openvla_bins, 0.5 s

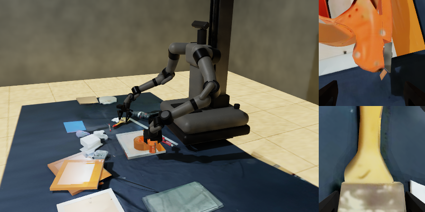R -282 107 2193, -22 97 -10, -90 -16 41, 60. L -40 215 1677, -4 65 76, 100 -4 9, 61. Camera 880, 0 -94 -34

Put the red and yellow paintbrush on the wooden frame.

126 121 95 134 180 140 53 128 128 128 128 128 128 175
